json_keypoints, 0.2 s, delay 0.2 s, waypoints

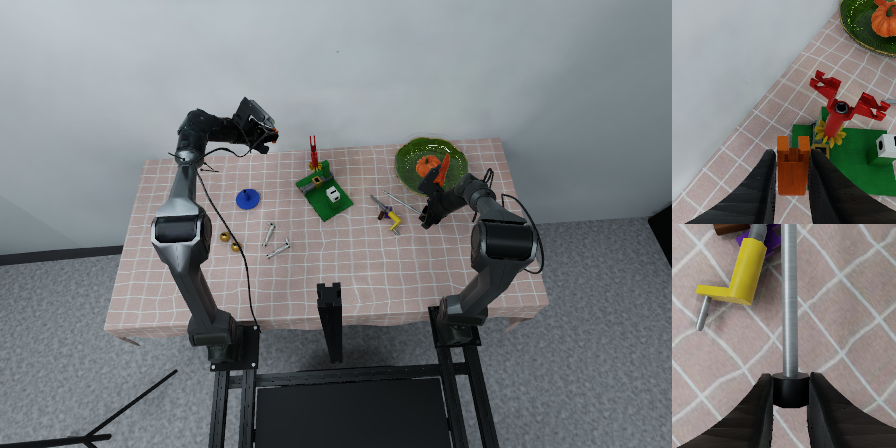R 305 -282 74, 20 26 -94, 75 -66 -2, 18. L 484 143 269, 42 -64 -64, -83 -55 0, 16. Camera -187 8 1011, 46 -2 -89, -8 -100 -2
{"right": {"points": [280.6, -313.5, 186.7, 290.7, -269.1, 74.0, 319.4, -294.6, 73.1]}, "left": {"points": [433.7, 219.6, 346.2, 469.3, 133.2, 268.9, 499.1, 152.9, 268.8]}}

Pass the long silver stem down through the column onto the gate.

{"right": {"points": [272.2, -314.1, 221.8, 293.3, -273.7, 110.3, 306.3, -288.8, 109.1]}, "left": {"points": [433.4, 219.0, 345.8, 475.7, 136.9, 268.4, 492.3, 148.0, 268.4]}}
